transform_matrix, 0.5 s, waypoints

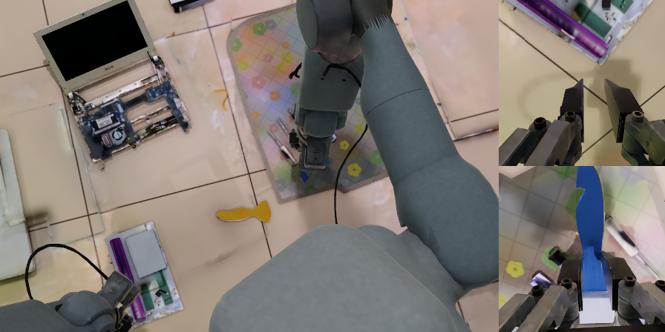R 291 -273 71, -1 2 -100, 64 77 1, 18. L 222 277 146, 0 0 -100, -94 -35 0, 18. Camera 102 27 1467, 17 -12 -98, -58 -81 0
right matrix: -0.767 0.642 -0.007 0.291 0.642 0.767 0.015 -0.273 0.015 0.007 -1.000 0.071; gripper: 0.018
left matrix: 0.348 -0.937 0.000 0.222 -0.937 -0.348 -0.002 0.277 0.002 0.000 -1.000 0.146; gripper: 0.018

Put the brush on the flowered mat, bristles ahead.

right matrix: -0.996 0.085 -0.005 0.314 0.085 0.996 -0.002 -0.413 0.005 -0.002 -1.000 0.065; gripper: 0.000
left matrix: 0.350 -0.937 -0.001 0.222 -0.937 -0.350 -0.003 0.277 0.002 0.002 -1.000 0.146
